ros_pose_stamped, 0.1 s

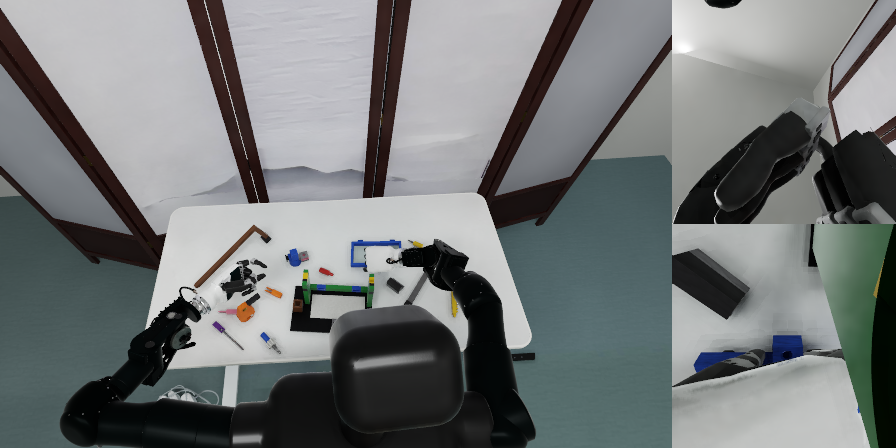R 519 -111 25, 23 -11 -97, 9 99 -10, 37, tips -18 136 187, -13 184 188, -25 143 149, -46 148 144, -68 151 138. L 393 214 267, 14 -90 41, 94 0 -33, 26, tips 44 118 189, 45 183 194, 49 130 148, 69 134 140, 89 138 129. Camera -104 41 1182, 57 -2 -82, -4 -100 -1
right_pose: {position: {x: 0.5190, y: -0.1112, z: 0.0254}, orientation: {x: 0.040, y: 0.991, z: -0.053, w: 0.120}}
right_gripper: {position: 0.0368}
right_thumb: {thumb_x: -0.0181, thumb_y: 0.1365, thumb_z: 0.1868}
right_index: {index_x: -0.0131, index_y: 0.1845, index_z: 0.1884}
right_middle: {middle_x: -0.0250, middle_y: 0.1427, middle_z: 0.1491}
right_ring: {ring_x: -0.0463, ring_y: 0.1477, ring_z: 0.1436}
right_little: {little_x: -0.0677, little_y: 0.1506, little_z: 0.1381}
left_pose: {position: {x: 0.3930, y: 0.2144, z: 0.2673}, orientation: {x: 0.269, y: 0.470, z: -0.654, w: 0.529}}
left_gripper: {position: 0.0258}
left_thumb: {thumb_x: 0.0442, thumb_y: 0.1179, thumb_z: 0.1891}
left_index: {index_x: 0.0448, index_y: 0.1834, index_z: 0.1941}
left_middle: {middle_x: 0.0493, middle_y: 0.1302, middle_z: 0.1484}
left_ring: {ring_x: 0.0693, ring_y: 0.1343, ring_z: 0.1401}
left_little: {little_x: 0.0894, little_y: 0.1379, little_z: 0.1294}

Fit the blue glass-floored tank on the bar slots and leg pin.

right_pose: {position: {x: 0.5190, y: -0.1071, z: 0.0208}, orientation: {x: 0.038, y: 0.991, z: -0.050, w: 0.119}}
right_gripper: {position: 0.0432}
right_thumb: {thumb_x: -0.0181, thumb_y: 0.1367, thumb_z: 0.1867}
right_index: {index_x: -0.0131, index_y: 0.1843, index_z: 0.1884}
left_pose: {position: {x: 0.3930, y: 0.2144, z: 0.2675}, orientation: {x: 0.269, y: 0.469, z: -0.654, w: 0.529}}
left_gripper: {position: 0.0304}
left_thumb: {thumb_x: 0.0442, thumb_y: 0.1183, thumb_z: 0.1891}
left_index: {index_x: 0.0449, index_y: 0.1831, index_z: 0.1942}
